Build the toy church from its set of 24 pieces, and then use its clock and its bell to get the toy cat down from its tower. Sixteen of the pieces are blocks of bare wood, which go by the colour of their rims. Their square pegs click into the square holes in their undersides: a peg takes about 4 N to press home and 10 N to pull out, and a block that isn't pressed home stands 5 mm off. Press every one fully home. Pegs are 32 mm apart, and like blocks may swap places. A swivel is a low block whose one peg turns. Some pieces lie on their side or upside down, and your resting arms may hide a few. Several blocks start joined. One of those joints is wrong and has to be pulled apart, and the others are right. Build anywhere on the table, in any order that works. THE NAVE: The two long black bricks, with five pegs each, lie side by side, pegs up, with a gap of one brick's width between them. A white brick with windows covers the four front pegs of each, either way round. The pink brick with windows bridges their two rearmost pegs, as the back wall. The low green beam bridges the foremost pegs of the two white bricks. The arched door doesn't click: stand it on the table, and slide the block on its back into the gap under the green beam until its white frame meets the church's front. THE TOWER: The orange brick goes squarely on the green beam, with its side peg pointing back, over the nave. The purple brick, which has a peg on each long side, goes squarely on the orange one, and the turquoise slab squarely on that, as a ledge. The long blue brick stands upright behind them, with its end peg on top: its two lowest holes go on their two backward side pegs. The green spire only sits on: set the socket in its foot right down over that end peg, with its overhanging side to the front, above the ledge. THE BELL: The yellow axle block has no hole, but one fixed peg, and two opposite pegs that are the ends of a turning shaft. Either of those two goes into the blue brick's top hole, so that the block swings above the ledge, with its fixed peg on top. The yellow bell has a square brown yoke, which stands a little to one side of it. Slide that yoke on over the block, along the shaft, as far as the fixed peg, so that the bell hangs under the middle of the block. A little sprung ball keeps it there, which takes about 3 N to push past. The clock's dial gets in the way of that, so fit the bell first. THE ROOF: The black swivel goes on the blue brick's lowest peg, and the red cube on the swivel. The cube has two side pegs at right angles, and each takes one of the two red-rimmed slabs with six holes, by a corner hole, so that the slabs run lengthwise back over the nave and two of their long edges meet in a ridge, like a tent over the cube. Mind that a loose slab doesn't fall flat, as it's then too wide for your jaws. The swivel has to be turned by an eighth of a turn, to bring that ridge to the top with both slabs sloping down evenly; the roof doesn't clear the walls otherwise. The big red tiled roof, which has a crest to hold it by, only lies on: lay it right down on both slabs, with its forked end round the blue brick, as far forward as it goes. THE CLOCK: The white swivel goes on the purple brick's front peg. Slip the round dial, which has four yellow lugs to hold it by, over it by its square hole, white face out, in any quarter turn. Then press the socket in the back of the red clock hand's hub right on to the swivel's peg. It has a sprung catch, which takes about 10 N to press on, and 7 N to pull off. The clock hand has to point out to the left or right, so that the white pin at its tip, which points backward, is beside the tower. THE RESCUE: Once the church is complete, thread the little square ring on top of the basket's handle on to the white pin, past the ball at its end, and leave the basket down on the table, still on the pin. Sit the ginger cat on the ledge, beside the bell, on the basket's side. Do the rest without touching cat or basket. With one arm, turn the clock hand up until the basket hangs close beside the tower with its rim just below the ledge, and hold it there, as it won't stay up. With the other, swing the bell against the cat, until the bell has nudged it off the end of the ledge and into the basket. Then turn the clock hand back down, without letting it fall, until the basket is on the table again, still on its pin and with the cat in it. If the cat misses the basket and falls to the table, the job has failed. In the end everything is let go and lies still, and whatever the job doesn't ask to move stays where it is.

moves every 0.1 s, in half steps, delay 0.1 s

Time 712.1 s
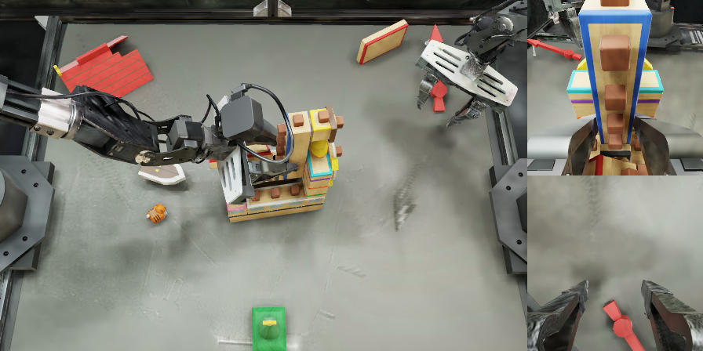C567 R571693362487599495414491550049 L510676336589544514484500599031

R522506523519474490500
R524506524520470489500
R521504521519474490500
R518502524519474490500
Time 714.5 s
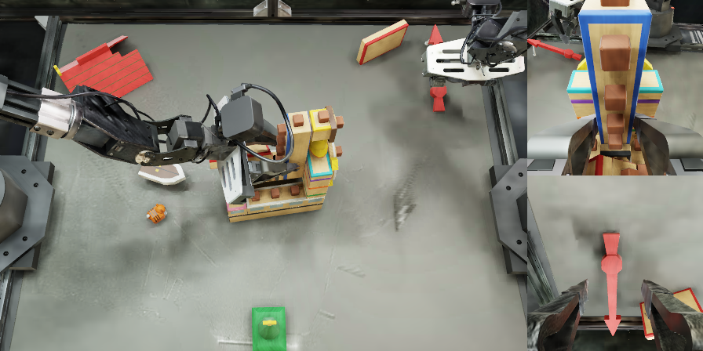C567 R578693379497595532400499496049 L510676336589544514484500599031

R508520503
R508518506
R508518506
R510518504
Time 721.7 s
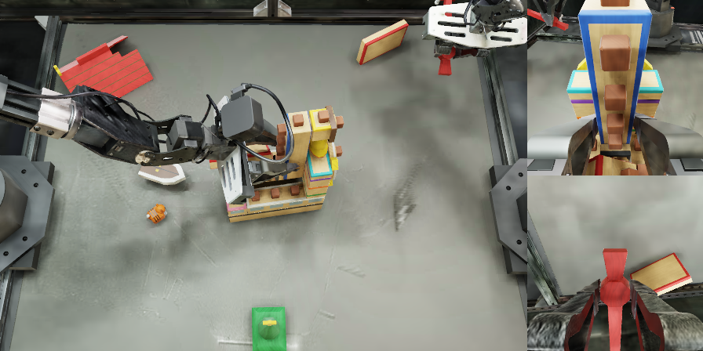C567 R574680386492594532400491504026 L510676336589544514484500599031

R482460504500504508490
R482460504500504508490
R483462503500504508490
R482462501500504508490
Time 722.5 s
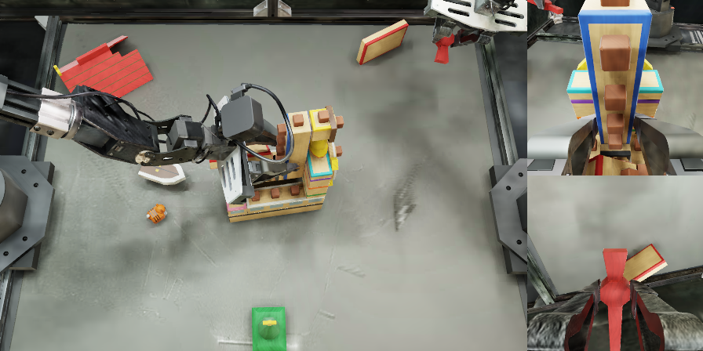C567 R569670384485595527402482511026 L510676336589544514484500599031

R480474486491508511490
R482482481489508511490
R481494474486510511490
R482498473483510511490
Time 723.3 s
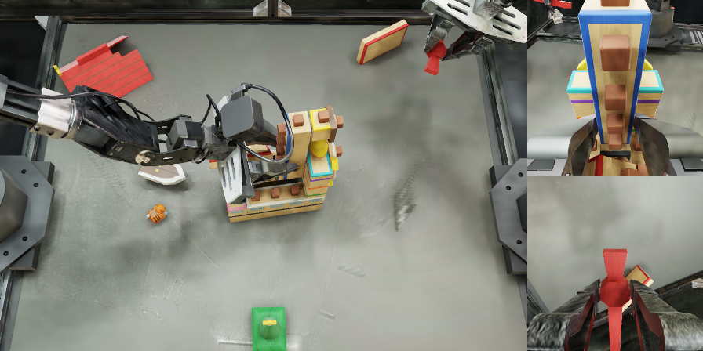C567 R564667375476596512407473526026 L510676336589544514484500599031

R493518467482510507490
R496516476486508503490
R496514476486510503490
R495516472482510504490
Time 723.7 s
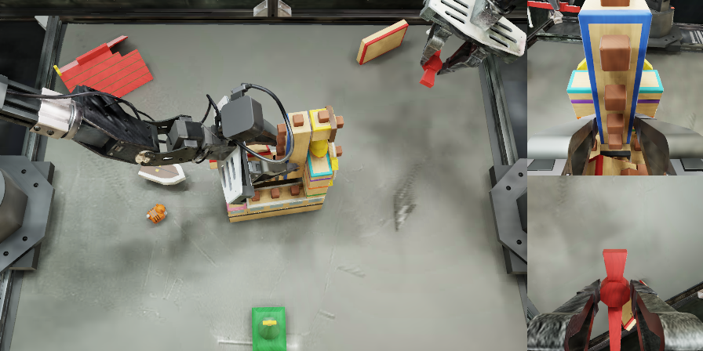C567 R563669370473596504410473534026 L510676336589544514484500599031

R492516469480512505490
R493518467480512505490
R493518467479512504490
R493516467479512504490
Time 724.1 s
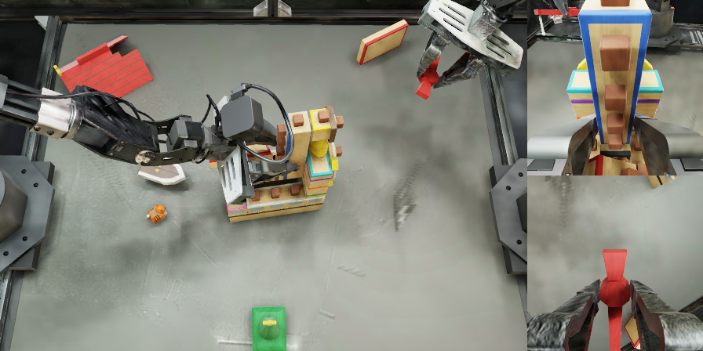C567 R561671365469595496413474542026 L510676336589544514484500599031

R493516467477514505490
R495516469479512504490
R493514470479514504490
R493512467476514504490
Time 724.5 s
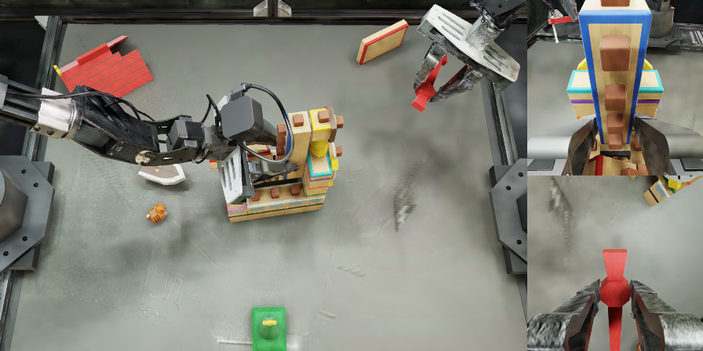C567 R559672359465593487418476551026 L510676336589544514484500599031

R493512467476514504490
R495512472480512503490
R492510472479512504490
R490510467476514504490
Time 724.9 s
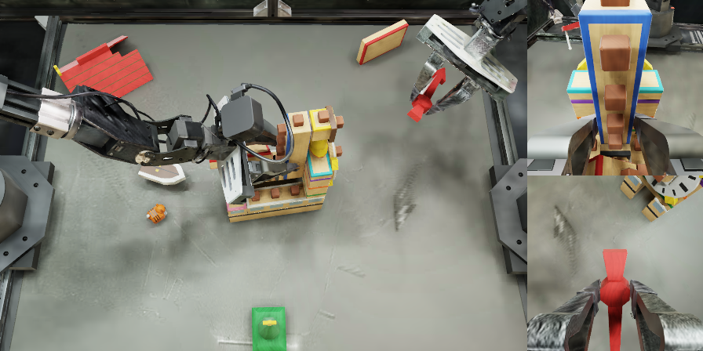C567 R558673354461590479422480560026 L510676336589544514484500599031

R490510467475514503490
R495508474479512501490
R493508476480512503490
R493508476479512501490
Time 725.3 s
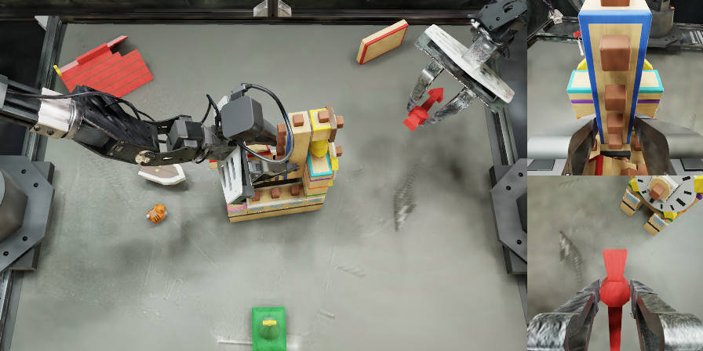C567 R556673349457585471427486567026 L510676336589544514484500599031

R493506476479512501490
R495506477479512501490
R496506482484510501490
R496506484484510501490
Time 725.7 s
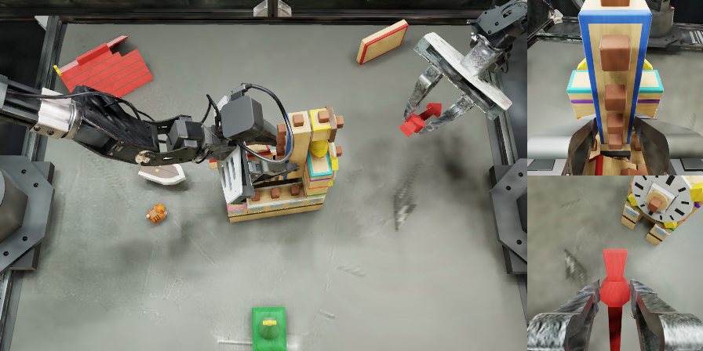C567 R554673346453581466432491573026 L510676336589544514484500599031

R496504484484510501490
R497504483483510500490
R497504483483508500490
R497504486486508500490
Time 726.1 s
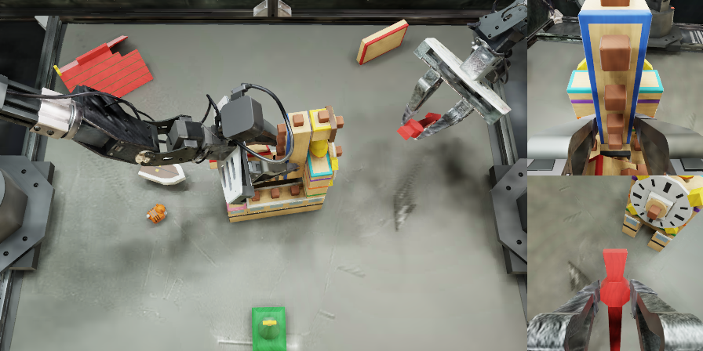C567 R553673343450578462435496576026 L510676336589544514484500599031

R497506486486508500490
R497506489486508500490
R497504489486508500490
R499504487486508500490
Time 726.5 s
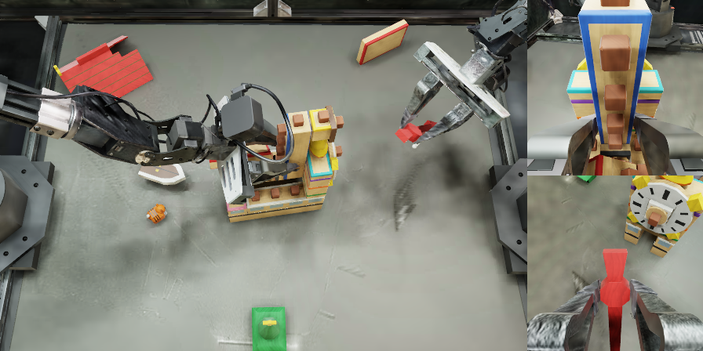C567 R552672342447575459438500579026 L510676336589544514484500599031

R499502487486508500490
R496502487486508500490
R496502487486508500490
R497504486486508500490
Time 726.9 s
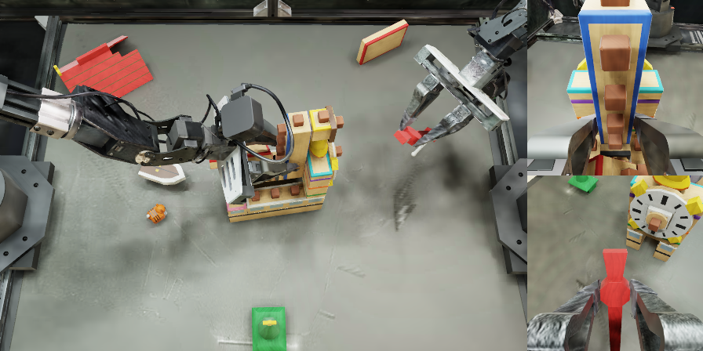C567 R552672340445572457441504581026 L510676336589544514484500599031

R497504486486508500490
R497502489486506500490
R499502493490504498490
R501506496493504499490
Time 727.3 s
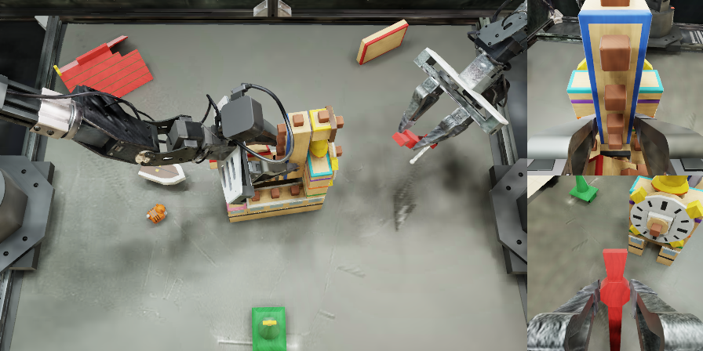C567 R551671338443569455444508582026 L510676336589544514484500599031

R501508496494502497490
R501506499
R501504499
R501504499
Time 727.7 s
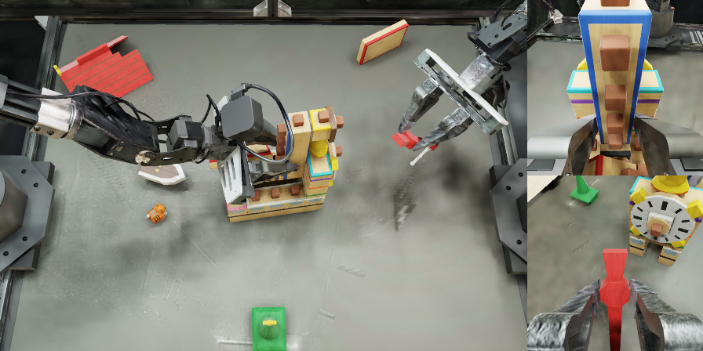C567 R551672338443568454444509583026 L510676336589544514484500599031

R501504499
hold
hold
hold
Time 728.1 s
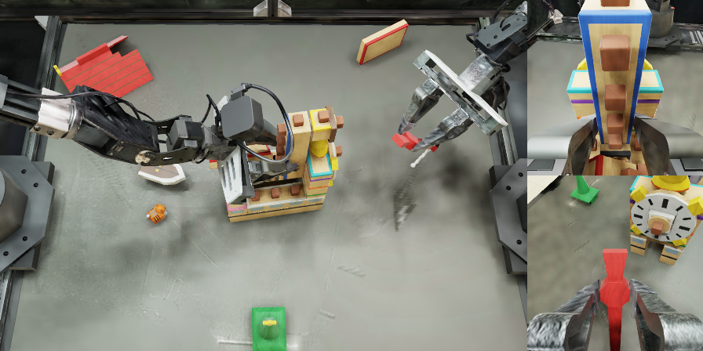C567 R551672338443568454445510583026 L510676336589544514484500599031

hold
R493494490489508503490
R489490480476516504490
R489488483477514505490
R486486483474516505490
R485484481469520505490
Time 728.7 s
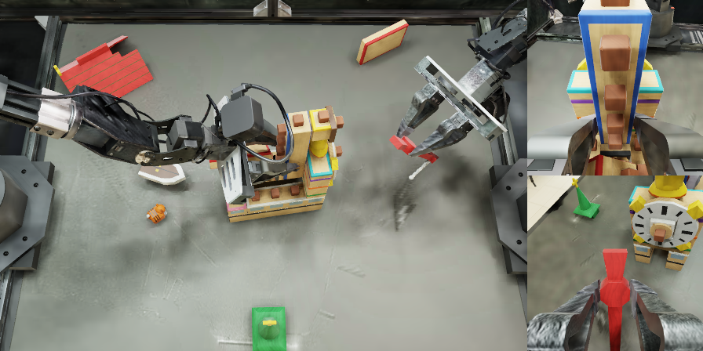C567 R549671335438561450451520585026 L510676336589544514484500599031

R483480480463522505490
R482478481462524507490
R482478487462524507490
R482476490460524508490
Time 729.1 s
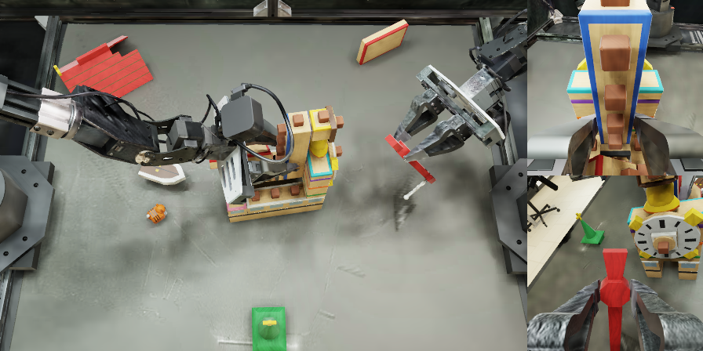C567 R547668332430548448462537585026 L510676336589544514484500599031

R483476494459524507490
R486476497459524507490
R487480498460524505490
R486484503459524504490
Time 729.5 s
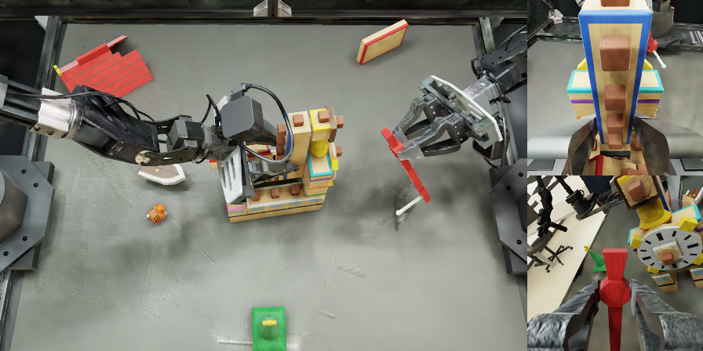C567 R544664331420533449472555578026 L510676336589544514484500599031

R487490504456520504490
R489494503456518504490
R489500506456518504490
R489506506456518501490
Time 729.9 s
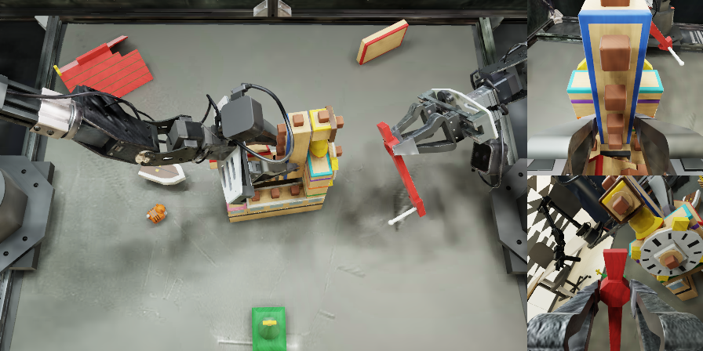C567 R542663332414518453480573565026 L510676336589544514484500599031

R489512506455516499490
R490516504455514499490
R491520506455516499490
R493524507455516497490
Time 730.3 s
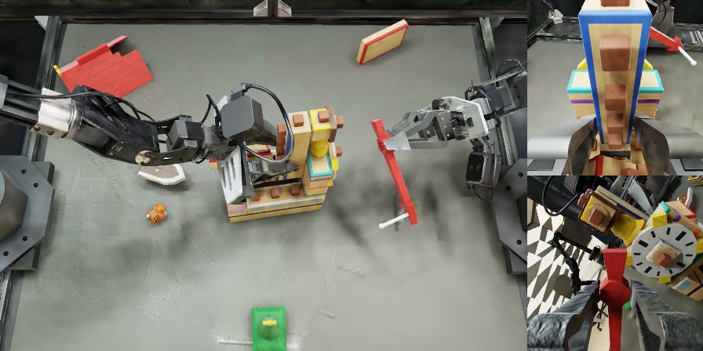C567 R540665334409507459486588545026 L510676336589544514484500599031

R496526510459518495490
R498526510462516495490
R500520506472512497490
R501522504475512497490
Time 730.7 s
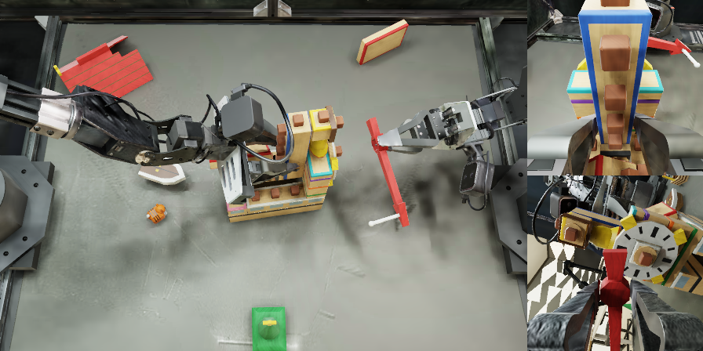C567 R539670337405501469493596525026 L510676336589544514484500599031

R501524504475512497490
R504524504473514495490
R503514500483508497490
R500514497486506497490
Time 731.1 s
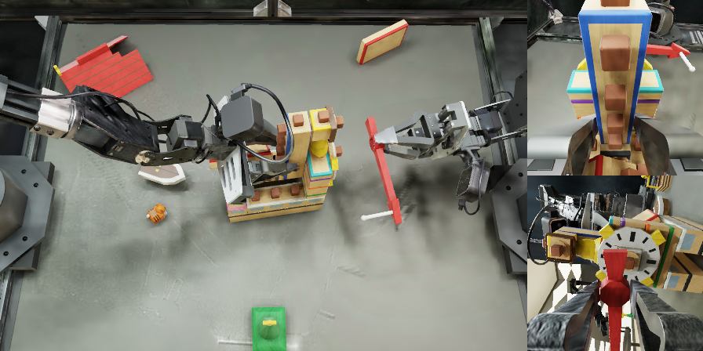C567 R539674340402499478497599512026 L510676336589544514484500599031

R497516497486506497490
R496518496483508497490
R497512494486506497490
R494506491492502497490
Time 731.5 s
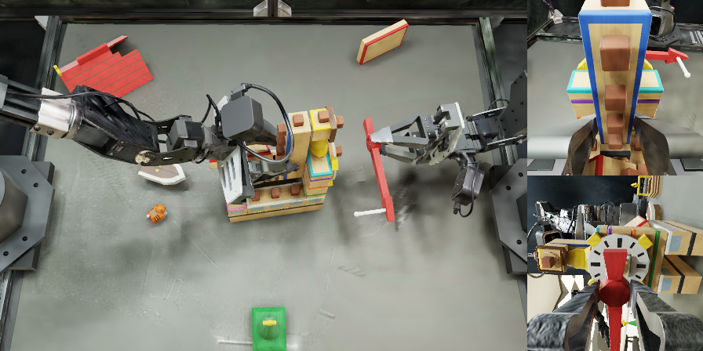C567 R538677341401500484499600504026 L510676336589544514484500599031

R489500489
R487500487
R487498487
R486498489
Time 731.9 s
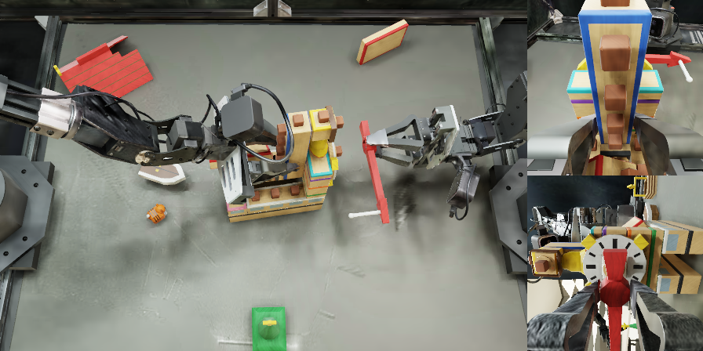C567 R537678340401501485500600502026 L510676336589544514484500599031

R486498491
R487496490
R489496491
R487496493
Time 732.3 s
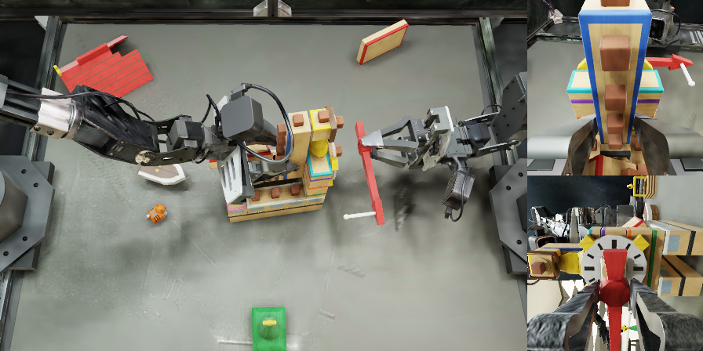C567 R535678340401501485501600502026 L510676336589544514484500599031

R486496491
R486496491
R490496490
R492496491
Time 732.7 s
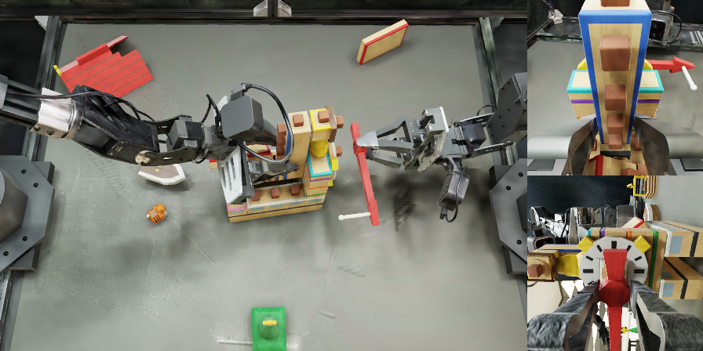C567 R533678340401501485501600502026 L510676336589544514484500599031

R490496493
R486496491
R486496491
R489496491
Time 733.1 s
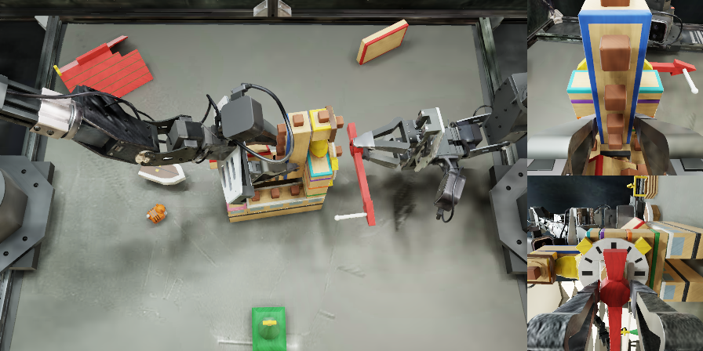C567 R532678339401501485501600502026 L510676336589544514484500599031

R494496491
R496494493
R497494494
R497494494
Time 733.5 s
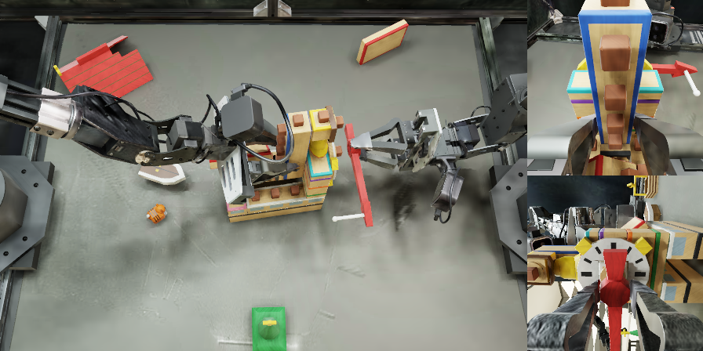C567 R531678339401501485501600502026 L510676336589544514484500599031

R497494494
R497494494
R497494497
R499496499
hold
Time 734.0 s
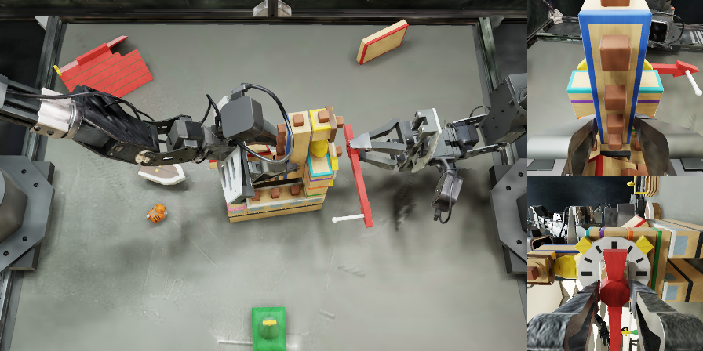C567 R531678339401501484501600501026 L510676336589544514484500599031

R500498497
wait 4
R497500500
R496500499
R494498500500498503490
R493502499
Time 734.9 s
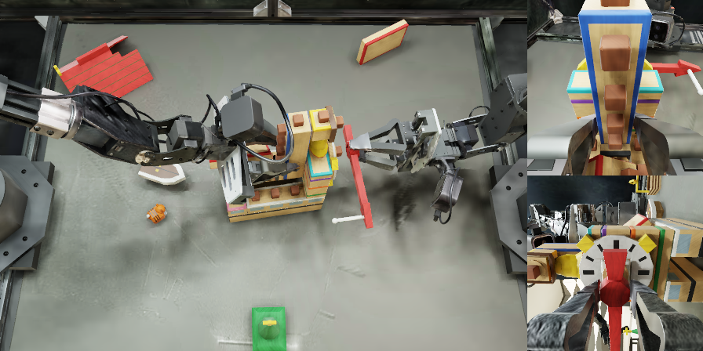C567 R530678338401500483500600501026 L510676336589544514484500599031

R493504499
R493504499
R493504499
R492506500501498499490
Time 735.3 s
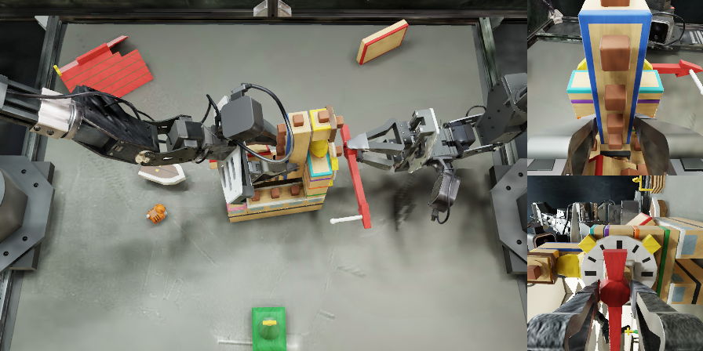C567 R529677338402498483498600501026 L510676336589544514484500599031

R493506501
R497506500
R500508500
R500508500
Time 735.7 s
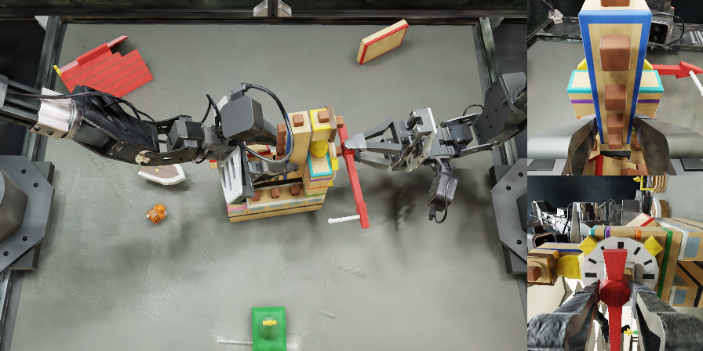C567 R528677338402498482498600502026 L510676336589544514484500599031

R499506501
hold
hold
hold
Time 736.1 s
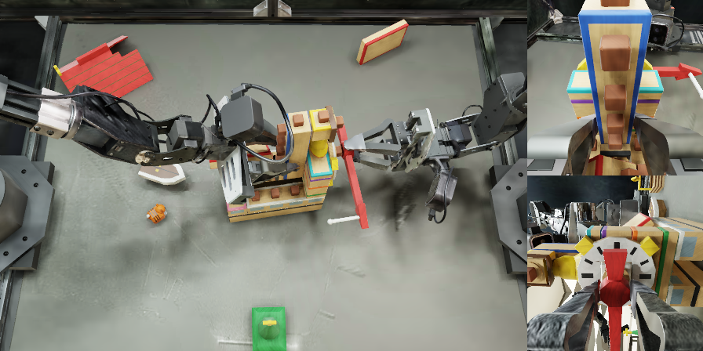C567 R528678338402499482499600502026 L510676336589544514484500599031

hold
hold
R497500500
R494498500
R494500500501498501490
R494500497
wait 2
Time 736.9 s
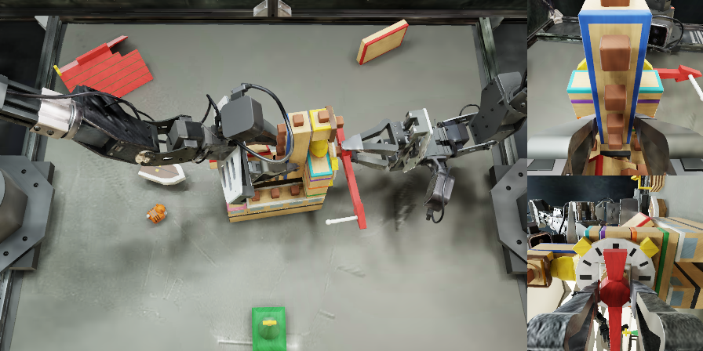C567 R527678338402499481499600502026 L510676336589544514484500599031

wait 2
R497498500500502500490
hold
R497500497499502499490
R496498499
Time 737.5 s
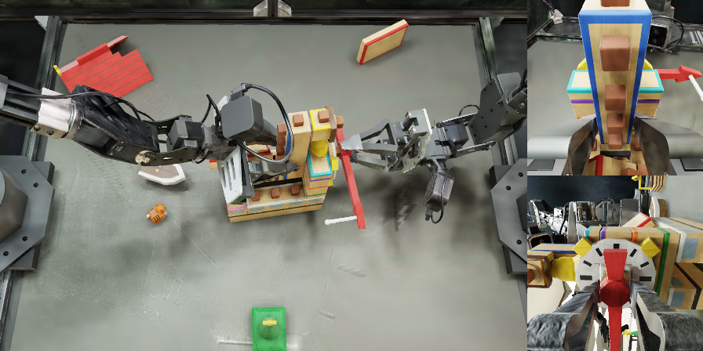C567 R527678338402499481498600502026 L510676336589544514484500599031

hold
R499498499497502497490
R496496499
hold
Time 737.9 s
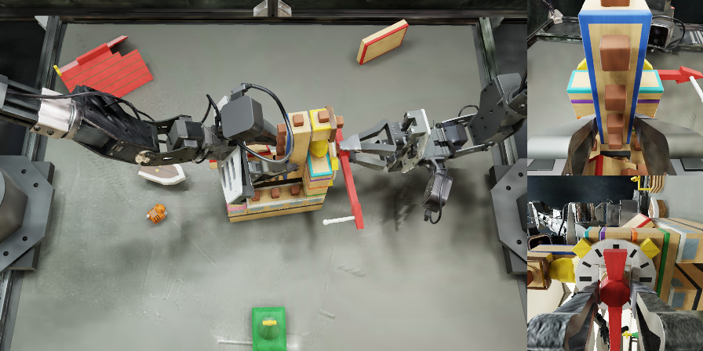C567 R527678338402500482499600502026 L510676336589544514484500599031

hold
hold
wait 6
R497496497 L501498501
R496496496 L504492501500500497490
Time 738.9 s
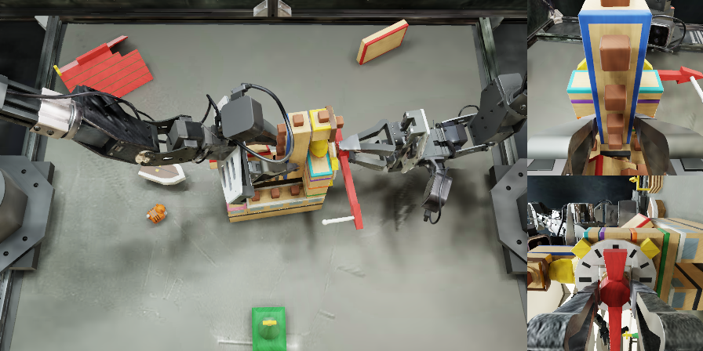C567 R526678338402500482500600502026 L510676336589544514484500599031

R494496494 L506490503
R493494493500498503490 L507488504501500496490
R493494490 L507486504503500494490
R493494490 L510482507503498494490
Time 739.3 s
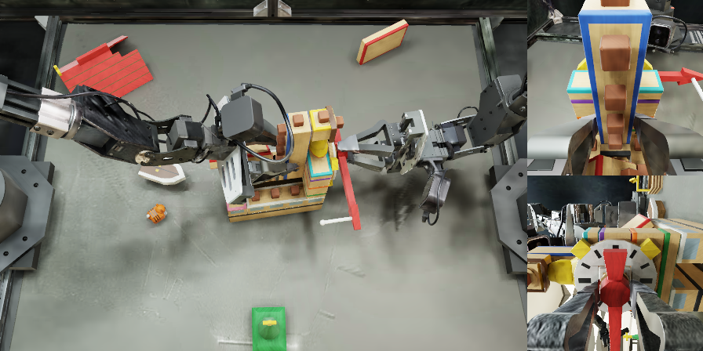C567 R526678338401500483500600501026 L510676336589544514484500599031

R492494489500496503490 L510482507501498493490
R489492486500494503490 L510484504501500493490
R489494483501492501490 L508484506501500493490
R492494486501494501490 L508484506503498494490
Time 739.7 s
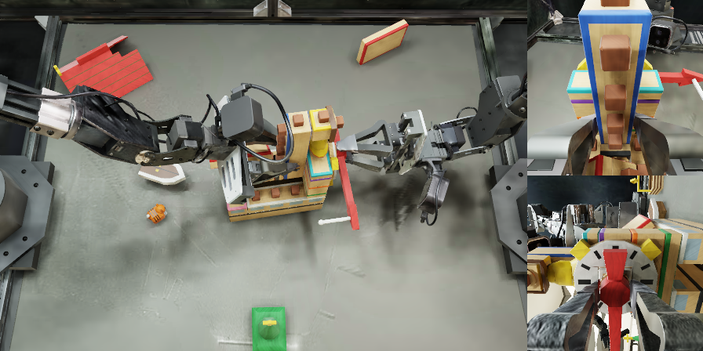C567 R525678337401500483500600501026 L510676336589543514484499599031

R493494487500494503490 L508484506503498494490
R493492487500494503490 L510482507501498493490
R493492487500494503490 L510484507501500493490
R493492487500494503490 L510482507501500493490
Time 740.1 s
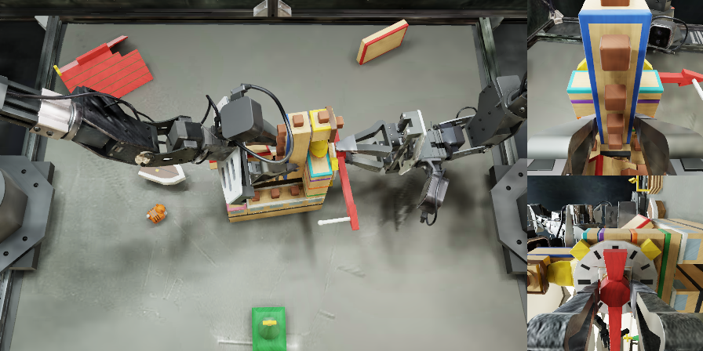C567 R525678337401500483500600501026 L510676336589543515484500599031

R493494487501494501490 L510484507503498494490
R493494487 L508484509503498494490
R493494487 L510484507503498494490
R493492487501496504490 L510484507503498494490
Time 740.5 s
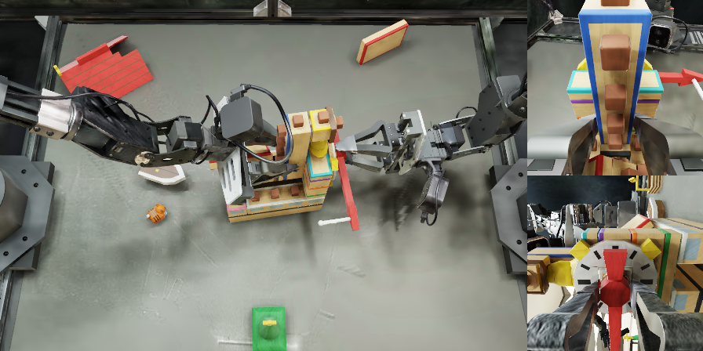C567 R525678337401501483500600501026 L510676335589543515484500599031

R493492487501496504490 L510484510503500494490
R495494486501494504490 L510484510501500493490
R493494487500494503490 L510484507501500493490
R493494487503494503490 L508484509
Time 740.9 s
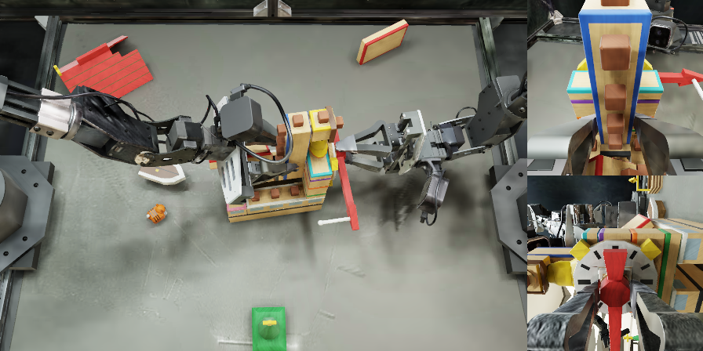C567 R525678337401500483500600501026 L510676336589543514484500599031

R495494486501494501490 L508484506
R493494487501494501490 L508486506
R493494487501494501490 L510482507503498494490
R494494489 L508486506
R497496491501496501490 L507488504501500496490
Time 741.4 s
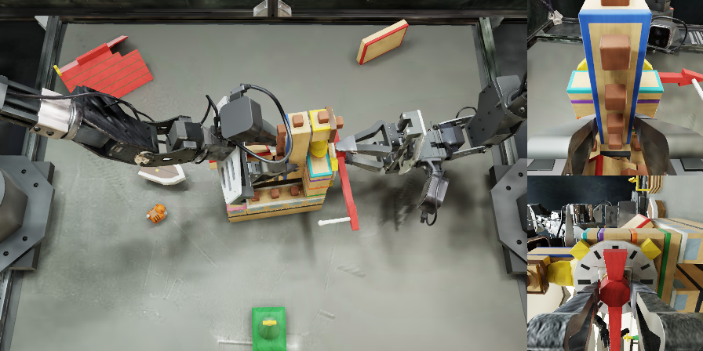C567 R525678337401500483500600501026 L510676336589543514484500599031

R497496491 L504494504
R499498496500498500490 L503496503501500499490
R500498497 L501500501
hold
